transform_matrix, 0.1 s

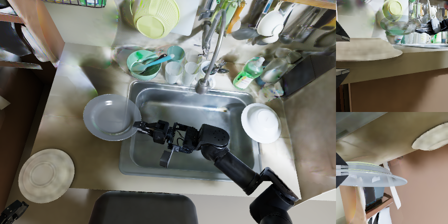R 390 51 94, 21 97 -13, 32 6 95, 4. L 78 428 12, 86 -49 -15, -13 7 -99, 41. Camera 150 3 847, 38 -8 -92, 7 -99 12
right matrix: -0.925 0.318 0.211 0.390 0.242 0.062 0.968 0.051 0.295 0.946 -0.134 0.094; gripper: 0.004
left matrix: -0.491 -0.134 0.861 0.078 -0.871 0.066 -0.487 0.428 0.008 -0.989 -0.149 0.012; gripper: 0.041

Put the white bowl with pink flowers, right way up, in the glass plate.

right matrix: -0.918 0.251 0.309 0.443 0.358 0.181 0.916 0.111 0.174 0.951 -0.256 0.065; gripper: 0.000
left matrix: -0.491 -0.134 0.861 0.078 -0.871 0.065 -0.487 0.428 0.009 -0.989 -0.149 0.012; gripper: 0.040
